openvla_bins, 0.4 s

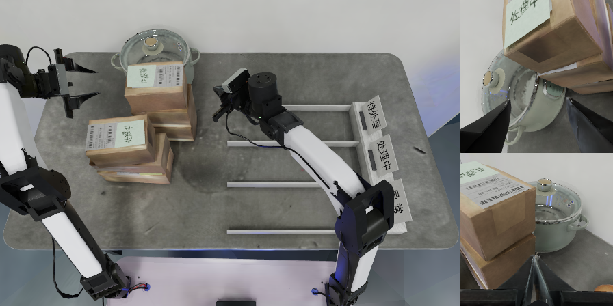R -36 -170 794, -69 -41 60, 68 -66 32, 0. L -363 -188 791, 66 -21 72, 4 97 25, 50. Camera 902, 0 -44 -90

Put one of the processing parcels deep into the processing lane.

124 124 129 128 127 126 0 127 125 130 129 127 130 146
